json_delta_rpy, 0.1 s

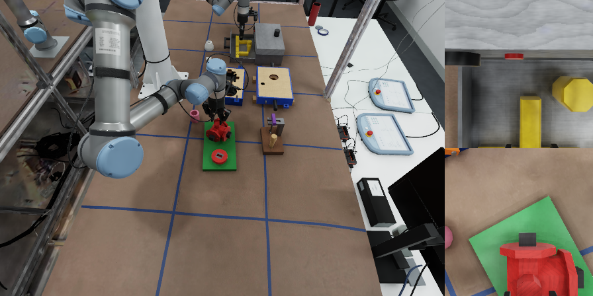R 355 -381 130, 1 0 -100, 92 -39 1, 42. L 461 492 62, -1 0 -100, 2 -100 0, 42. Camera 421 -1147 986, -3 58 -82, 100 6 1

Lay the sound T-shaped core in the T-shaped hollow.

{"left": {"position": {"x": 0.0, "y": 0.0, "z": -2.8}}}
